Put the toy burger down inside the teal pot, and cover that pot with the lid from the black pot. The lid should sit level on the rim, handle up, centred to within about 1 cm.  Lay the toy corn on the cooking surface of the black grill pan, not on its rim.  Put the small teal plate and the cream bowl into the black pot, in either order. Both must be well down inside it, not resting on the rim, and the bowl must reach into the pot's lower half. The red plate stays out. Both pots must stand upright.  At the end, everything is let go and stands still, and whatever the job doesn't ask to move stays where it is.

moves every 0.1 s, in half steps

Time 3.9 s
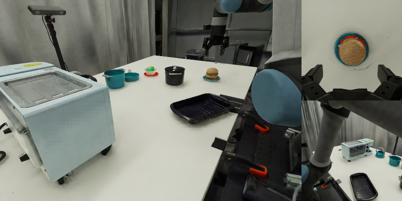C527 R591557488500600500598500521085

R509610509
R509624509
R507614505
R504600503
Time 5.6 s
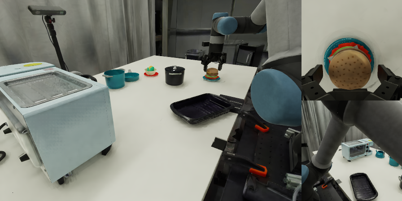C527 R593578489500600500598500521085

R500498500500500500460
R500498500500500500460
hold
R500498500500500500460
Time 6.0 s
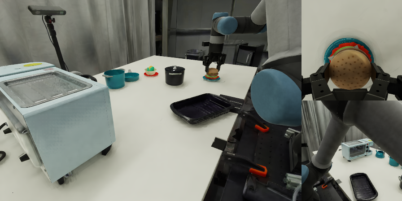C527 R593578489500600500598500521060

R500496498498500500460
R500496500498500500460
R500496500500500500460
R500482500
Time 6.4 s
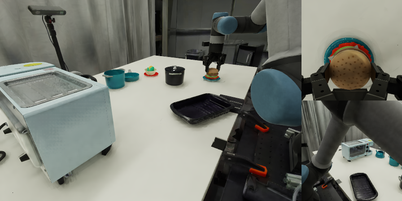C527 R593578489500600500598500521060

R500468500
R500430500
R500396502
R492368503
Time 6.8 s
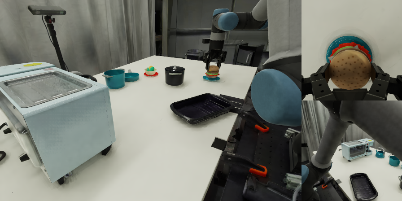C527 R593572488500600499598500521060

R482352502
R445362496
R408378491
R361400484
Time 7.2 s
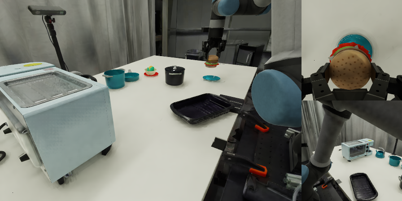C527 R587557488500600499598500521060

R324418481
R298436476
R281448474
R273458473
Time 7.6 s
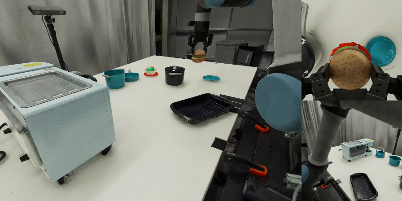C527 R565550485500600500598500521060

R269468471
R269478469
R267486469
R267490469
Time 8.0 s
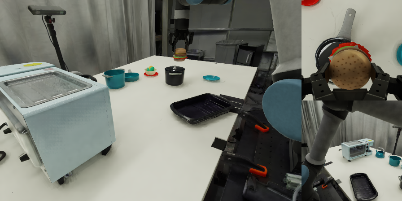C527 R538547482500600500598500521060

R267494469
R265494468
R265494468
R265496468
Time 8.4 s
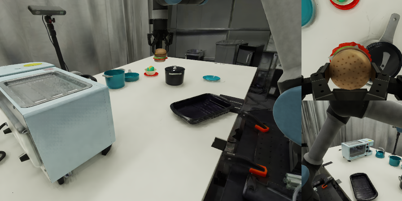C527 R510546478500600500598500521060

R265498468
R266502467
R266508467
R283514469
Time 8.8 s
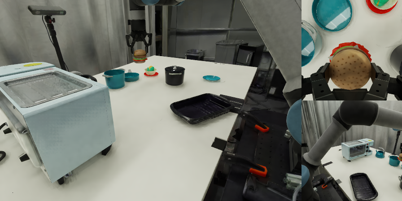C527 R482547475501600500598499521060

R299518470
R336520475
R367520480
R406516485
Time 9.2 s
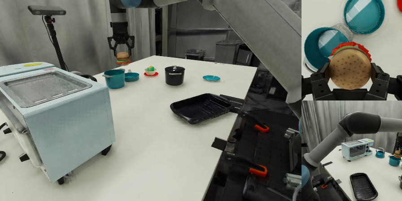C527 R462549472501600500598499521060

R434512490
R459508493
R475504495
R486502498
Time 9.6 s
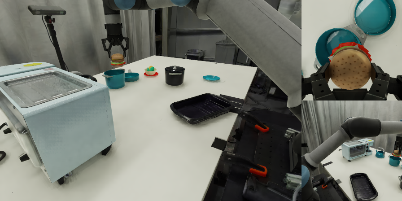C527 R456550471501600500598499521060

R492500499
R496498498
hold
hold
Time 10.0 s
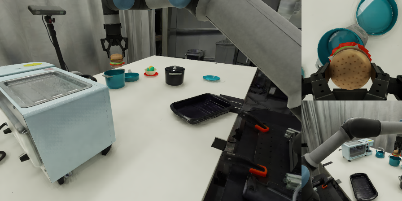C527 R455550471501600500598499521060

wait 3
R492502501
R480504502
R468518504
R458534503
R464566502
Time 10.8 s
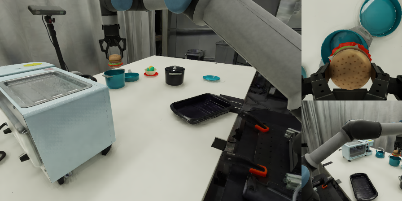C527 R452552471501600500598499521060

R474592501
R484608500
R490618501
R496606500
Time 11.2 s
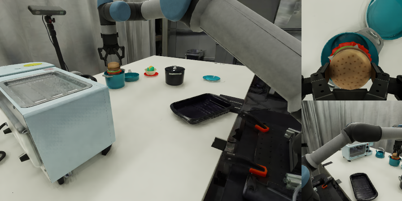C527 R449563471500600501598500521059

R498592498
R500570498
R500552498
R500534498
